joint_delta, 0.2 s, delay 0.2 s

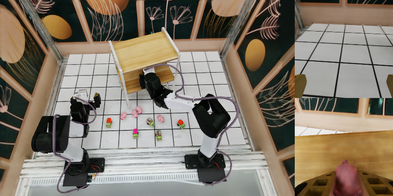R joints 43 103 63 20 24 10, 433 -15 187, 91 25 -32, 26 -96 -2, 21. L joints 0 88 11 63 -3 -2, 361 312 106, 97 5 -23, 6 -100 2, 93. Camera -178 -9 967, 51 -2 -86, -3 -100 0

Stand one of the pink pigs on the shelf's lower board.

R497513500503500493529
